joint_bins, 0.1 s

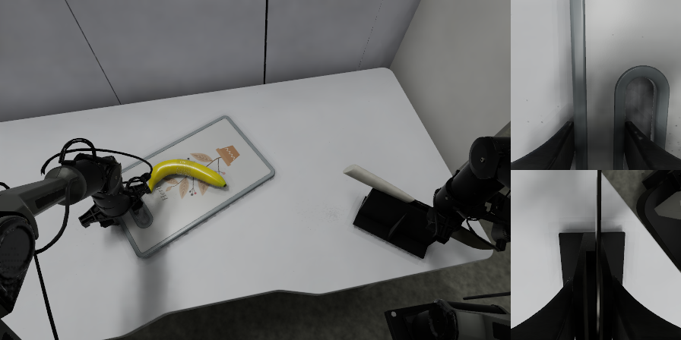R joints -17 76 -38 -5 57 116, 177 -363 107, -6 -8 -99, -76 65 -1, 20. L joints -9 113 -60 13 39 -43, 341 265 15, 10 9 -99, 43 -90 -4, 39. Camera 14 22 700, 49 -9 -87, -17 -98 0

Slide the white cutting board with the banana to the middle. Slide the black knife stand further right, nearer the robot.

118 129 128 129 127 129 1 125 135 116 127 132 135 0
